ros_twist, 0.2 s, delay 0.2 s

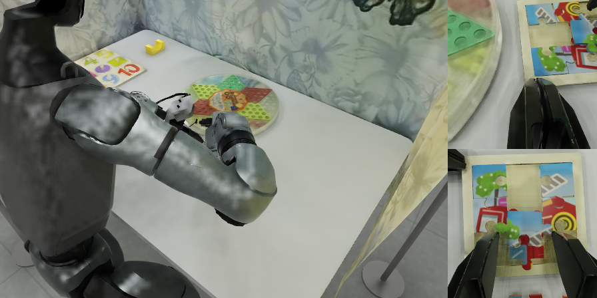R 256 -113 22, 43 31 -85, 59 -81 0, 42. L 273 -23 13, 45 -69 -56, -84 -54 -1, 0. Camera -156 -451 579, 55 46 -70, 64 -77 0

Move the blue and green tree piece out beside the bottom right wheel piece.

right_twist: {linear: {x: 0.009, y: 0.010, z: -0.023}, angular: {x: 0.00, y: -0.02, z: -0.01}}
right_gripper: {position: 0.042}
left_twist: {linear: {x: 0.000, y: 0.000, z: 0.000}, angular: {x: 0.00, y: 0.00, z: 0.00}}
left_gripper: {position: 0.000}
